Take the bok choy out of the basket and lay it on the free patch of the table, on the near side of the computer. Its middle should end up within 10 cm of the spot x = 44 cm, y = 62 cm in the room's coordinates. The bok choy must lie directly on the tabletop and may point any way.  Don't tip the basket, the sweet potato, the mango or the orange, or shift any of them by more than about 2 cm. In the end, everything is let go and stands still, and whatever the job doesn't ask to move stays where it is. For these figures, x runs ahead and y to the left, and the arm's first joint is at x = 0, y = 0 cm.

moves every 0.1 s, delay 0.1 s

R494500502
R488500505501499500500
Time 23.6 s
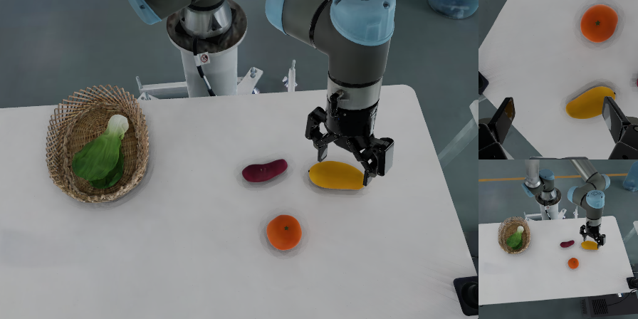C563 R550664323511596473571474435088

R473500511501497501500
R463499515502496501500
R447501520502495502500
R440502523503495502500
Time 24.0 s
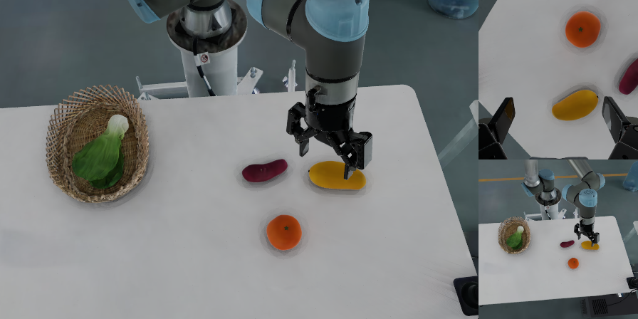C563 R540664327511596475574476437088

R435504525503494503500
R435504526504493503500
R435505526504492503494
R434506526505492503494
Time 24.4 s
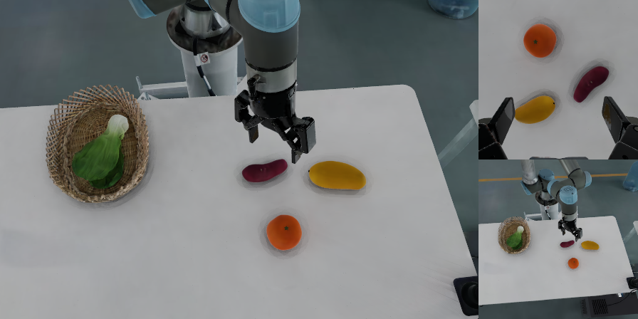C563 R517666336509598480579481442088

R435507526505491503493
R435508526505491503500
R435509526504491503500
R435510525504491503500
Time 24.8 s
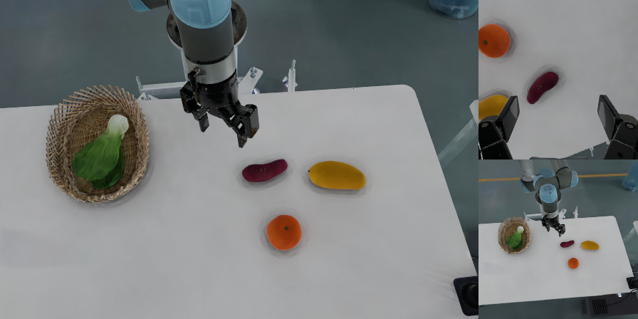C563 R490669347507599488587488452080

R435512525505491503500
R435513526505492503500
R436514526504493503500
R436514526504493503500
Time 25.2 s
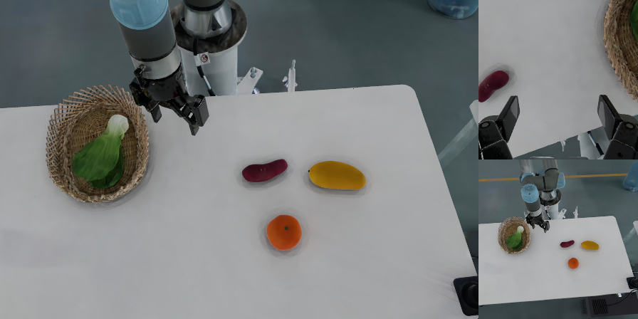C563 R470673355504600494591494459080

R436517525504493503500
R436519525503494503500
R438523524502495502500
R440525523502496502500
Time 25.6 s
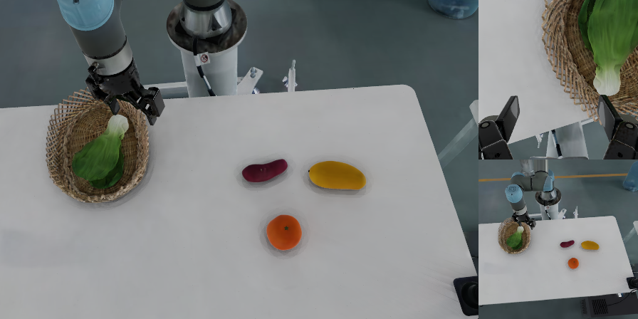C563 R444680366501600498595499468080

R449528520502497501500
R459529517
R476525510
R487521506
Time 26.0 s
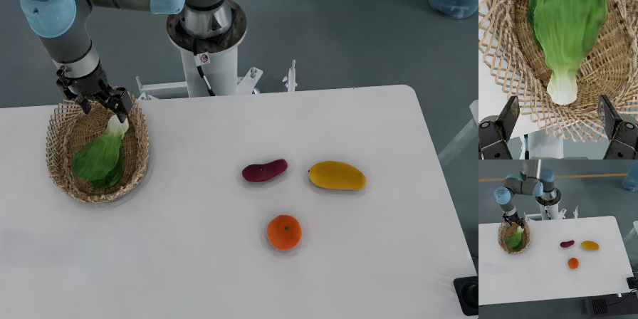C563 R429689372500600500595500470080

R496511502
R498505501
hold
hold
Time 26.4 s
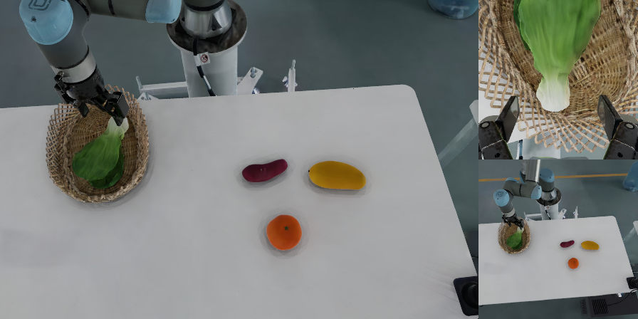C563 R427693372500600500595500470080

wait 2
R500506500
R500512501
R500525501
R500533501
R500533501
R500527501
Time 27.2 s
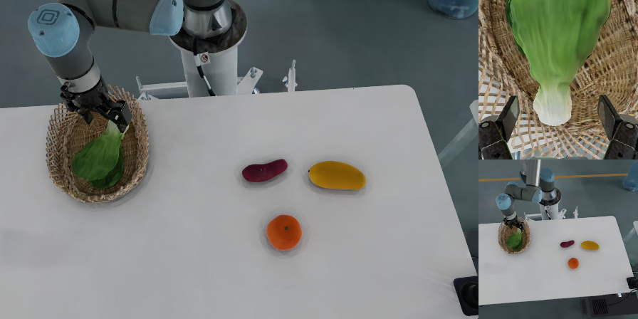C563 R427702372500600500595500470080

R500522501
R500521501
R500517501500500500475
R500513501500500500475
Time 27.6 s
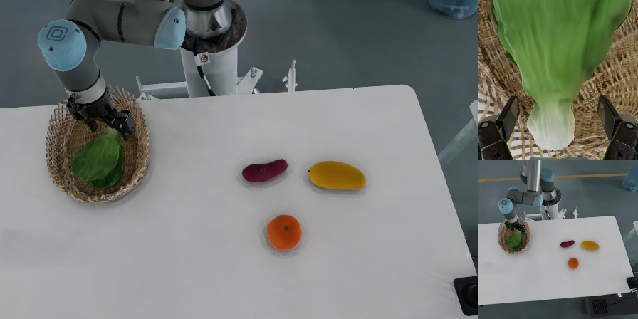C563 R427710372500600500595500470079

R500508501500500500460
R500506501500500500460
R500503501500500500460
R500502501500500500460
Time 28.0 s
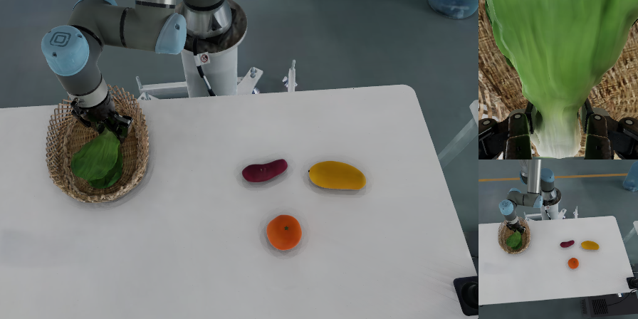C563 R427713372500600500595500470040

R500501501500500500461
R500501501500500500461
R500493501500500500461
R500485501
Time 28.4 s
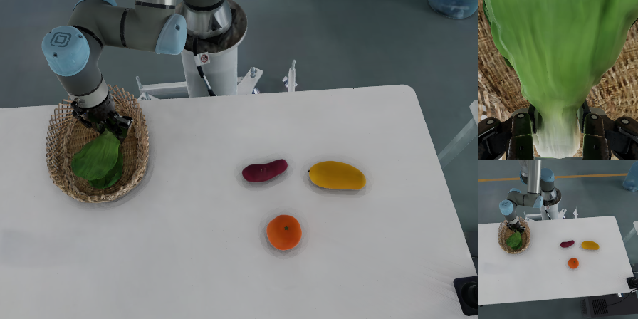C563 R427713373500600500595500470040

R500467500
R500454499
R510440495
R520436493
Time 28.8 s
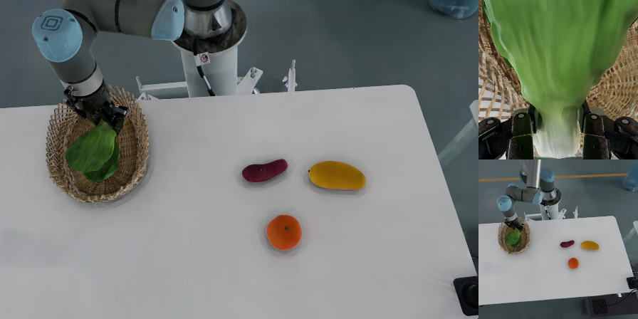C563 R428698373500600500595500470041

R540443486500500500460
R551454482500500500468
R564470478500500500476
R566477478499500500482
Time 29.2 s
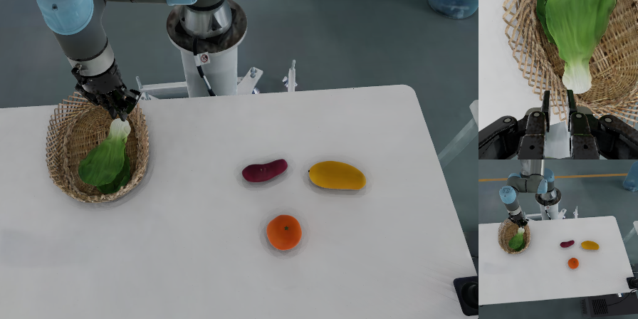C563 R442682368500600501595500470011

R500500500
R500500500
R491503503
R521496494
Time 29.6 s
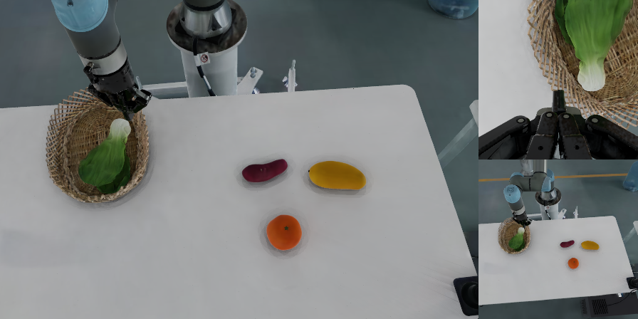C563 R448680366500600500595500470000

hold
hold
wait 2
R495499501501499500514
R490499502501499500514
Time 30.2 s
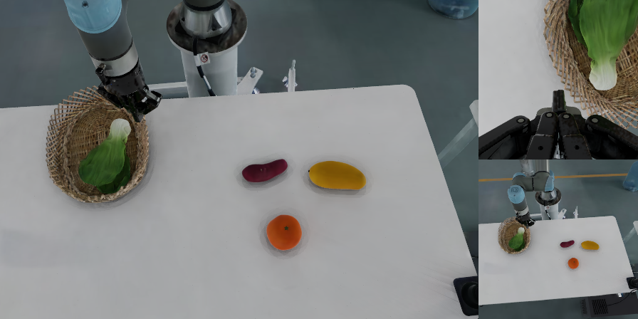C563 R451679365500600500595500470001

R477500505500497500540
R469501507500496500530
R458509510500495500540
R453517512500495500540
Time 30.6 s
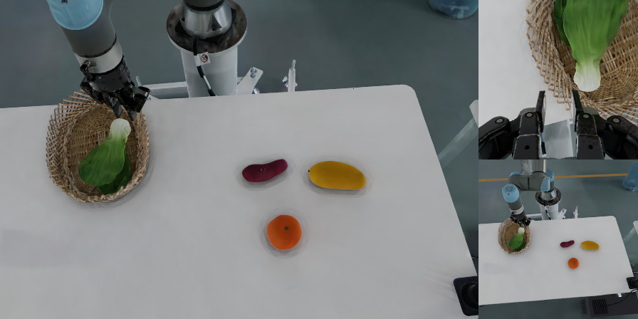C563 R441680367500600501597500475040

R463527510500496500532
R476533507500496500520
R492529503501498500507
R495521502
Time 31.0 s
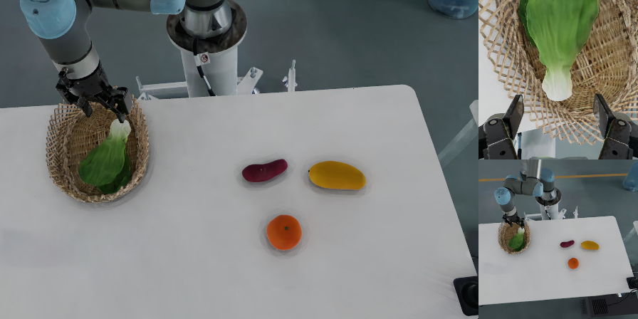C563 R431688370500600500598500479072

R499510501
R499505501
hold
hold
